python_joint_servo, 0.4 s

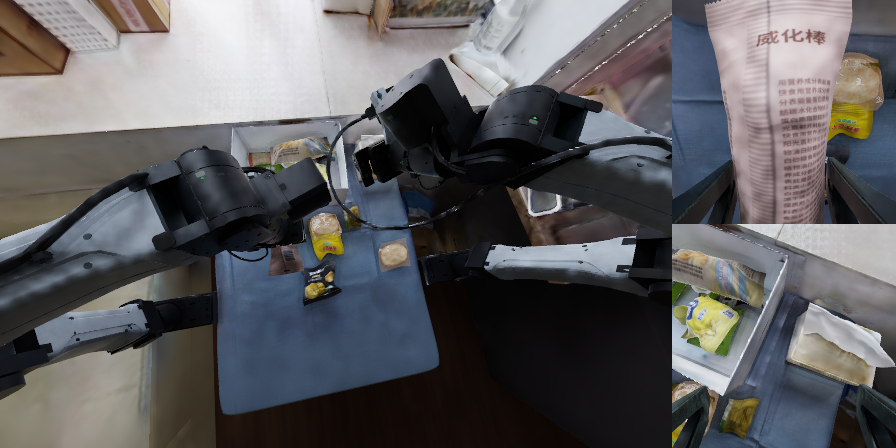R joints 51 86 77 -51 19 23, 278 -151 213, 56 16 -82, 36 -93 6, 97. L joints -68 108 99 -80 -4 -69, 147 74 163, 7 0 -100, 2 -100 0, 59. Camera 67 -6 569, 20 -9 -98, -16 -99 6
right.servo_j([0.883, 1.499, 1.336, -0.882, 0.338, 0.406])
right.gripper.move(0.097)
left.servo_j([-1.182, 1.885, 1.728, -1.392, -0.072, -1.202])
left.gripper.move(0.059)

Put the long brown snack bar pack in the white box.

right.gripper.move(0.098)
left.servo_j([-1.032, 1.944, 1.915, -1.485, 0.035, -0.675])
left.gripper.move(0.057)
